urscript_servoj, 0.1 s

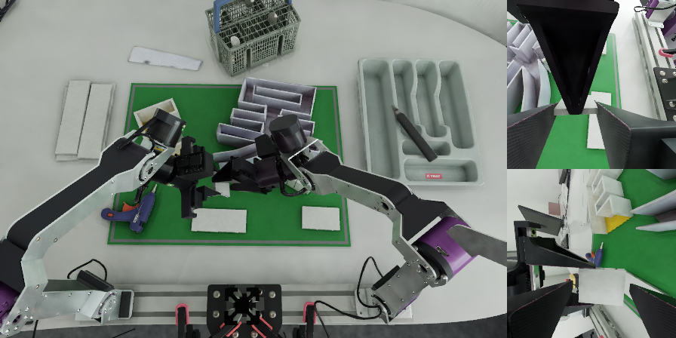R joints 35 102 50 5 -48 51, 244 42 126, -7 86 -50, 4 -50 -87, 71. L joints -28 87 53 -36 30 53, 243 64 136, 3 -59 -81, -100 -7 1, 43. Camera 0 -6 861, 35 -2 -94, -1 -100 1
servoj([0.6174, 1.7737, 0.8665, 0.0877, -0.8359, 0.8901]) # right
rq_move(52) # right
servoj([-0.4888, 1.5118, 0.9327, -0.6361, 0.5210, 0.9248]) # left
rq_move(131) # left

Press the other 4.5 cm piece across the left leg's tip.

servoj([0.6128, 1.7672, 0.8670, 0.0805, -0.8384, 0.8862]) # right
rq_move(48) # right
rq_move(255) # left
